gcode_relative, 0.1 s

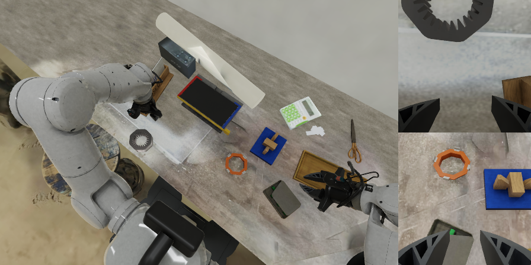R 401 -272 206, 1 58 -82, 100 -2 0, 29. L 324 372 89, -3 0 -100, 4 100 0, 56. Camera 119 -26 954, 28 20 -94, 57 -82 0

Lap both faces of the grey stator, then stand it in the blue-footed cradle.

T1 G91 G1 X0.0 Y0.0 Z0.0 A0.0 B0.0 C0.0 S29.8
T2 G91 G1 X-9.7 Y-3.8 Z-5.1 A0.1 B1.0 C-0.2 S56.5
